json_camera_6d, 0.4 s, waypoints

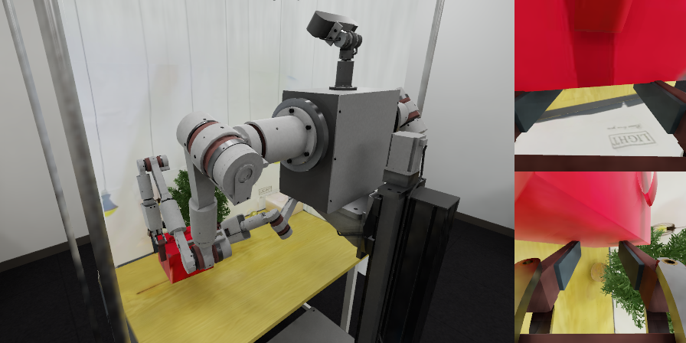R -187 260 1045, -75 39 54, -33 -92 20, 45. L -330 290 951, 14 97 18, 55 7 -83, 77. Camera 771, 0 -94 -34
{"right": {"position": [-0.187, 0.260, 1.045], "rotation": [-0.578, 0.029, -0.816, -0.333, -0.921, 0.203], "gripper": 0.045}, "left": {"position": [-0.330, 0.290, 0.951], "rotation": [0.820, -0.215, 0.530, 0.554, 0.072, -0.829], "gripper": 0.077}}

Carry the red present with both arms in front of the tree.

{"right": {"position": [-0.169, 0.260, 1.022], "rotation": [-0.597, 0.046, -0.801, -0.339, -0.919, 0.200], "gripper": 0.045}, "left": {"position": [-0.309, 0.290, 0.935], "rotation": [0.830, -0.216, 0.514, 0.539, 0.074, -0.839], "gripper": 0.078}}
